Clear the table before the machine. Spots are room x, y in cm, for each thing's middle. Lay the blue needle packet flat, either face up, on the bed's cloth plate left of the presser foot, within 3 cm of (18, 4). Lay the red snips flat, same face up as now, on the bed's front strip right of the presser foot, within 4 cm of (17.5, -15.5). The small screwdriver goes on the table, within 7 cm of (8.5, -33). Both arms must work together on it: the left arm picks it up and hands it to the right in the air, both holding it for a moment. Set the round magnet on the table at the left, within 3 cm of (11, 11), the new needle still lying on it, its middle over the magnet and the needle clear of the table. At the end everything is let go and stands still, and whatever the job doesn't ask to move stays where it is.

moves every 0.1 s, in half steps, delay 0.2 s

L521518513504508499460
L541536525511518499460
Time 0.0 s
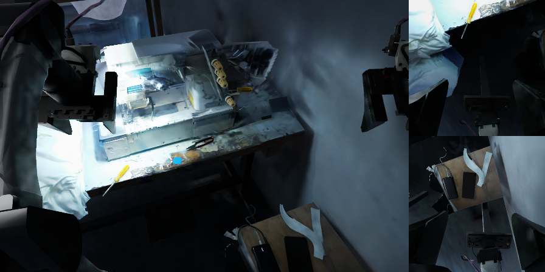C545 R593592351500587549600498503087 L442594349500588547600499502087

L557548534517524499471
L565538542525528499494
L564526552534528498500
L564524559535528496500
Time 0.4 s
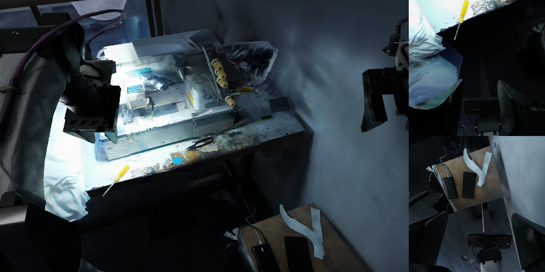C545 R593592351500587549600498503087 L447603351504590544600498495044

L565526561533530495500
L566526565533530493500
L567524564535532494500
L566522565535532494500
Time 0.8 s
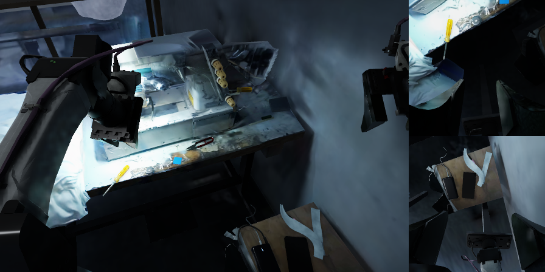C545 R593592351500587549600498503087 L456612357511586551598498482043

L566520565535534494500
L567518570535532494500
L566524572533534493500
L568530572531534495500
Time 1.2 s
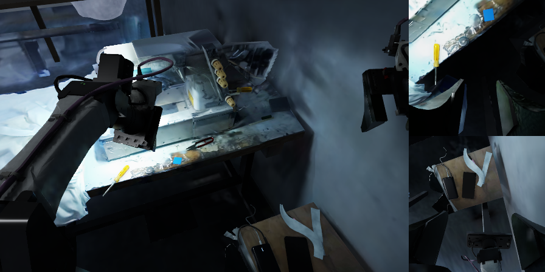C545 R593592351500587549600498503087 L465621364519580556595499469043

L566536574529534494500
L566538572529534494500
L568536574529534494500
L568534574529534494500
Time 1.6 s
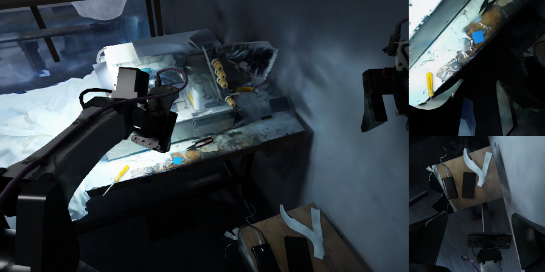C545 R593592351500587549600498503087 L473629372528575560590502456043

L568534574529534494500
L566534574529534494500
L564534571529534494500
L566534572529534494500
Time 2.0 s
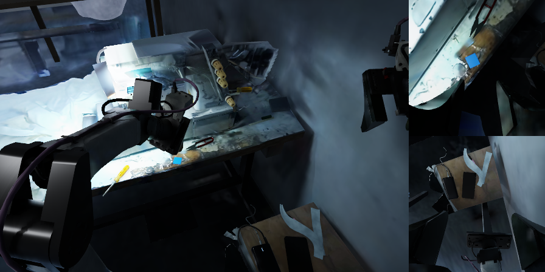C545 R593592351500587549600498503087 L480639381537570562583504445043

L564534571527534493500
L562530566527534493500
L551510555525528493500
L548492556525524493500
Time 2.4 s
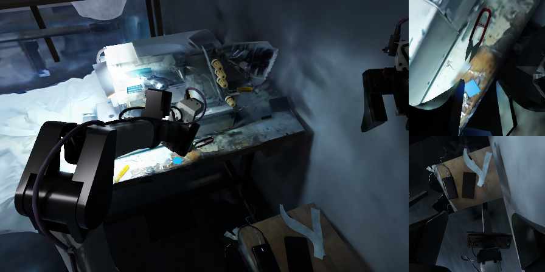C545 R593592351500587549600498503087 L487649390545565561576507435043

L548480556527522493500
L547484553525522493500
L541492544521520494500
L537492538518518495500
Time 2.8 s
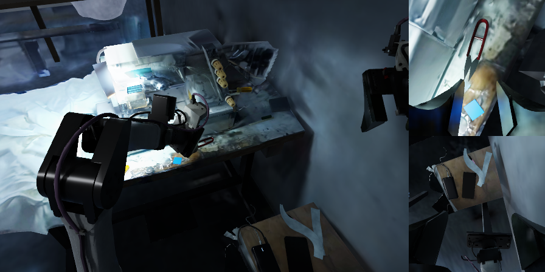C545 R593592351500587549600498503087 L491654395551561560571510430043

L535486536516516494500
L534482533516516494500
L533484531516516494500
L531488530514516494500
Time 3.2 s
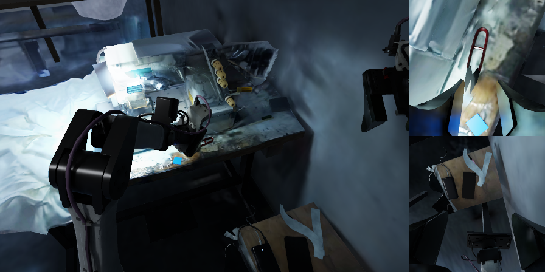C545 R593592351500587549600498503087 L493657399554559560568512427043

L531490528514514496500
L528484525512512495500
L525480520512512495500
L524478518512510495500
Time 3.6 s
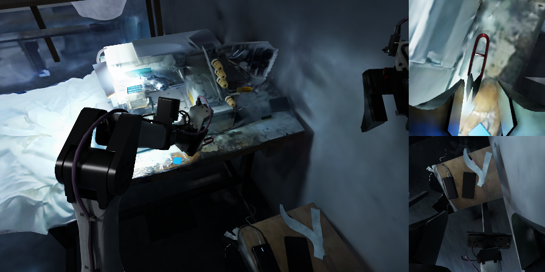C545 R593592351500587549600498503087 L494658401556558559566513426043

L523480515512510495500
L523480515510510495500
L521482514509510497500
L519484512507508496500
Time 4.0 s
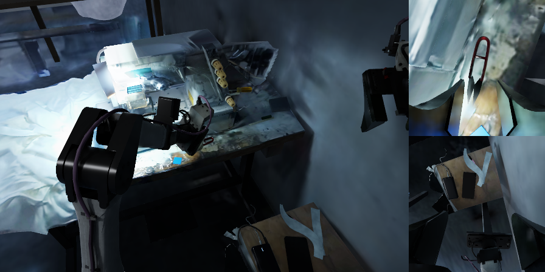C545 R593592351500587549600498503087 L495658402557557560565514425043

L512490508505504497500
L508496502
hold
hold
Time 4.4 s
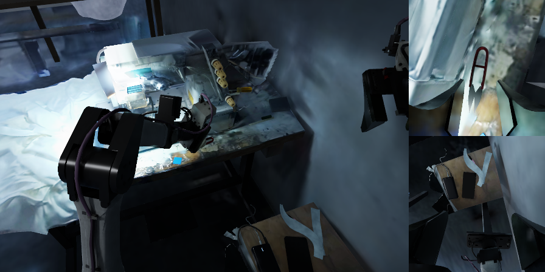C545 R593592351500587549600498503087 L498656403560554560562516423043

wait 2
L504512507
L507524512
L509530513
L505526510
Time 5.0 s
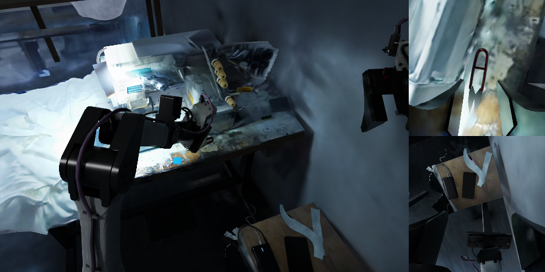C545 R593592351500587549600498503087 L498656404560553560562516423043

L502518509499498502500
L500510508
L498512506499498502500
L495516503
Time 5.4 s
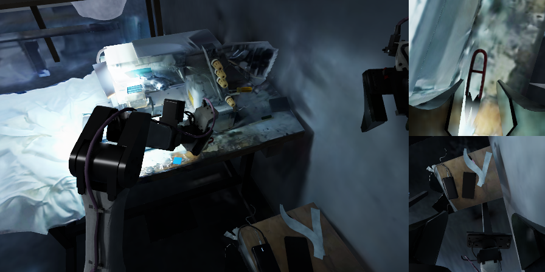C545 R593592351500587549600498503087 L499661405560554558561515423043

L495520503496498501500
L493520502
L494520500
L491520495495498503500
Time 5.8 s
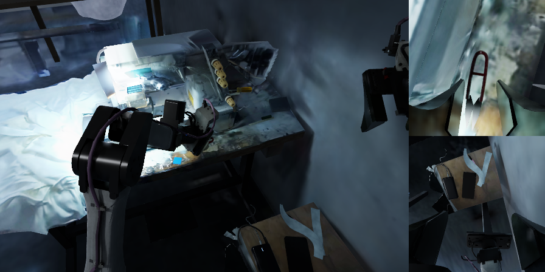C545 R593592351500587549600498503087 L500662406561554559561515422043

L492520493493496502500
L490520493493496502500
L490520493493496502500
L490520493493496502500
L490520493493496502500
L490520493493498502500
L492520491493498502500
L494518492493498502500
L497518491493498502500
L495518490493498502500
L494518492493498502500
L494518492495498503500
L497516491495498503500
L497516491495498503500
L497516491495500503500
L495516490495500503500
L497516491495500503500
L497516491495500503500
L497516491495500503500
L497516491495500503500
L497516491495500503500
L497516491495500503473
L497516491495500503473
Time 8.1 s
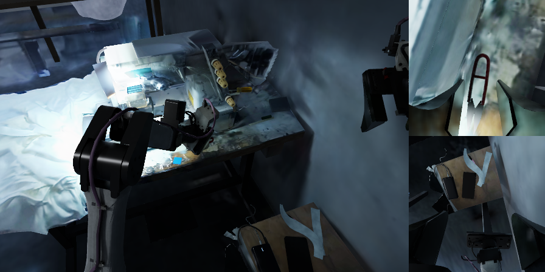C545 R593592351500587549600498503087 L500662407561553559561516423043

L494514492495498503483
L494512492494498505491
L494512492496498505491
L493512494497498503491
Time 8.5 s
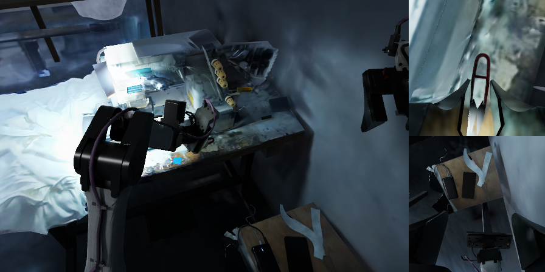C545 R593592351500587549600498503087 L501662406562553558561514422025

L493486496
L493462496499498502490
L493438496501498502490
L495416494503498503490
L495418494
L499418504509500498490
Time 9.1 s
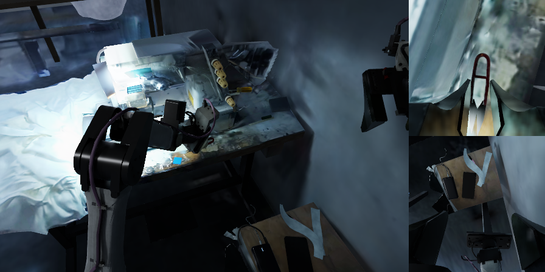C545 R593592351500587549600498503087 L500662406561554558561514422025

L503420511513502498490
L506420516516502496490
L508418517518502495490
L508418517518502495490
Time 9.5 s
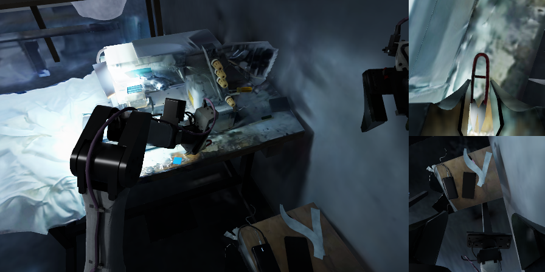C545 R593592351500587549600498503087 L499663404559559556562512423024

L507422519518502495490
L508424521520502496490
L510434524518502495490
L509454519514502496490
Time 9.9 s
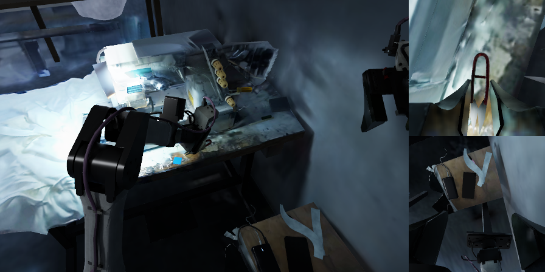C545 R593592351500587549600498503087 L498660403558559556562511423024

L504478514509502497490
L503496505
L503498503
L505498504
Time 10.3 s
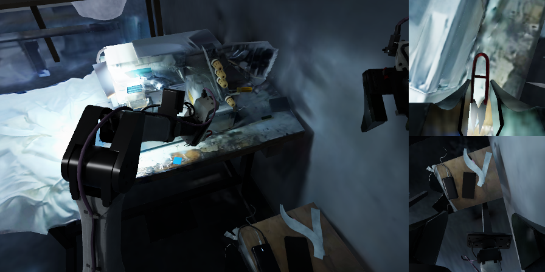C545 R593592351500587549600498503087 L499653405559555559562515423024

L504500501
L504502499
L502504499
L501508496
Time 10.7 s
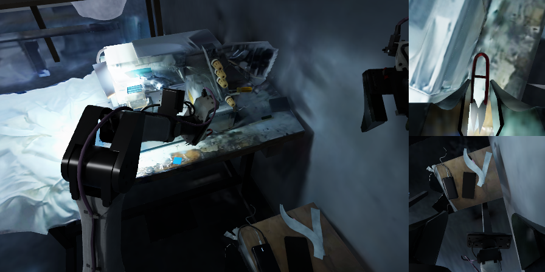C545 R593592351500587549600498503087 L499652406559554560562516423024

L502508494
L502510494
L500510494
L497510495
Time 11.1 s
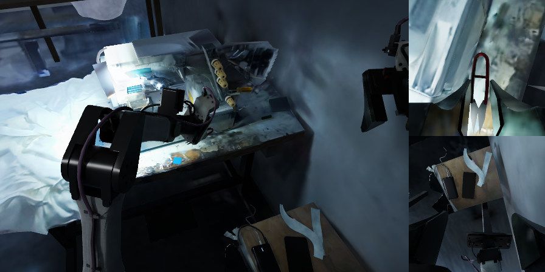C545 R593592351500587549600498503087 L500651406560553560562517423024

L499508496
L499506498
L501506498
L498506499
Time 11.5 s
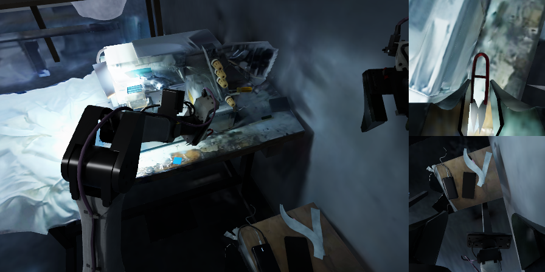C545 R593592351500587549600498503087 L500652406560553560562516423024

L500504500
hold
L496478470509494511490
L494452442518488522490
L485422431529482529490
L486386448542478533490
L469384476548474535490
L450404492545470538490
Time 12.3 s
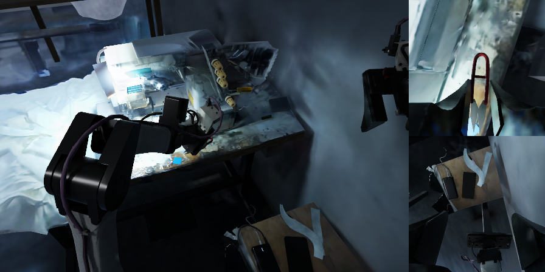C545 R593592351500587549600498503087 L500649394554556563561525425024

L433422522541468539490
L423428542540468541490
L421436564537472536490
L421436577535474531490
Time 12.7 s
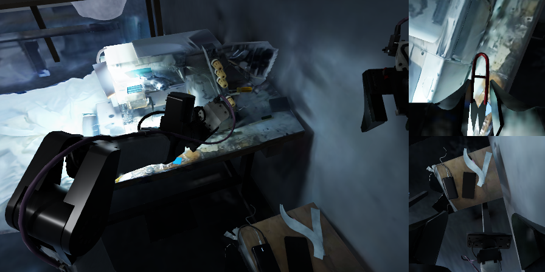C545 R593592351500587549600498503087 L496636391541549577561548437024

L434438574531480524490
L438454588523482515490
L444476590516488511490
L458488571510490507490
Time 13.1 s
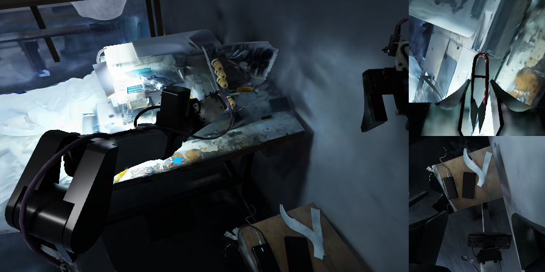C545 R593592351500587549600498503087 L488630399529544585557564448024

L468498557509492505490
L479502550508496502490
L487504544508498500490
L490508535508498500490
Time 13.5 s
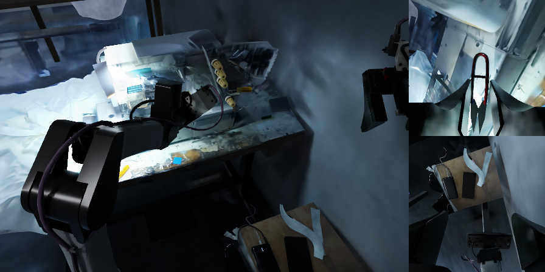C545 R593592351500587549600498503087 L481631407523543587557567452024

L493508523509498498490
L497512518509498498490
L496514513506498500490
L495518511
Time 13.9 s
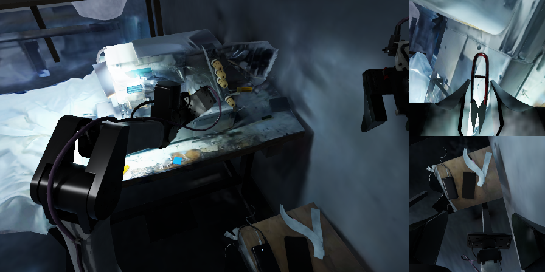C545 R593592351500587549600498503087 L480633410523541588557568453024

L493514508502496501518
L493510508502496501518
L493510508500496500514
L493520504
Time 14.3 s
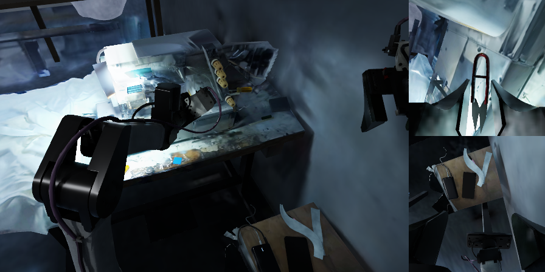C545 R593592351500587549600498503087 L480633411524539589557569455034

L493520502
L493520502
L489514503495498503500
L486510504493498502500
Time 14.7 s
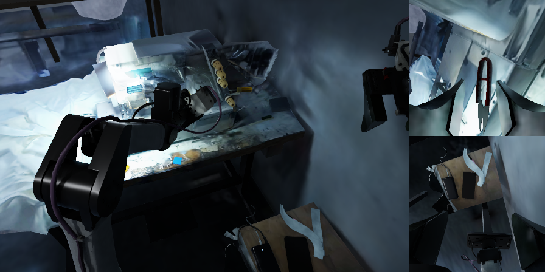C545 R593592351500587549600498503087 L480632412524537590557570456041

L487510502493498502500
L489510501493498502500
L496502484493498502500
L502494471493500502500
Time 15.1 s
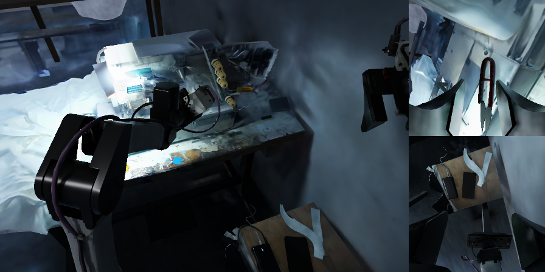C545 R593592351500587549600498503087 L479632413523536590558570457041

L502496471493500502500
L502496473493500502500
L499496477493498502500
L499496477493498502500
L499496477493498502500
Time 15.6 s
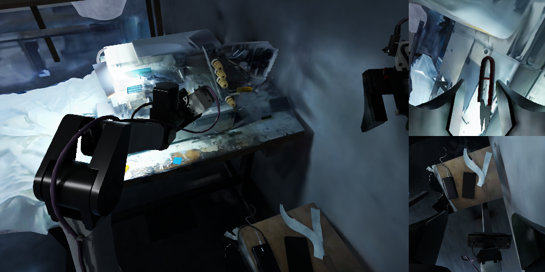C545 R593592351500587549600498503087 L479632413523537590558570457041

L499496477493498502500
L497496480493498502500
L500496487
L502496494
L502494499
